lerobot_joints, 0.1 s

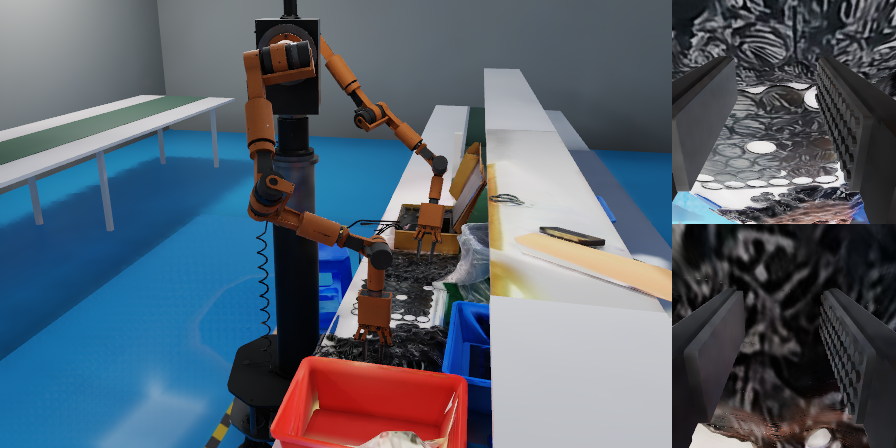R joints 100 -46 -116 -70 49 68 -73, 232 -538 29, -1 0 -100, 97 -23 -1, 34. L joints -127 -108 128 -14 -50 54 -78, 451 41 77, -19 -46 -87, 92 -39 1, 37. Torso joints 192. Base. Camera 132 -1903 909, 0 94 -34, 100 0 0
{"right_j1.pos": 100.0, "right_j2.pos": -46.0, "right_j3.pos": -116.1, "right_j4.pos": -69.8, "right_j5.pos": 48.7, "right_j6.pos": 68.2, "right_j7.pos": -73.0, "right_grip.pos": 47, "left_j1.pos": -127.2, "left_j2.pos": -108.2, "left_j3.pos": 128.5, "left_j4.pos": -13.7, "left_j5.pos": -50.0, "left_j6.pos": 54.1, "left_j7.pos": -78.1, "left_grip.pos": 51, "t1.pos": 191.8, "forward.pos": 0.0, "left.pos": 0.0, "turn_left.pos": 0.0}

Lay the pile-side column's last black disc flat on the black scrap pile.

{"right_j1.pos": 100.0, "right_j2.pos": -46.1, "right_j3.pos": -116.2, "right_j4.pos": -69.5, "right_j5.pos": 48.6, "right_j6.pos": 68.1, "right_j7.pos": -73.1, "right_grip.pos": 62, "left_j1.pos": -127.2, "left_j2.pos": -108.2, "left_j3.pos": 128.5, "left_j4.pos": -13.7, "left_j5.pos": -50.0, "left_j6.pos": 54.1, "left_j7.pos": -78.1, "left_grip.pos": 52, "t1.pos": 191.8, "forward.pos": 0.0, "left.pos": 0.0, "turn_left.pos": 0.0}
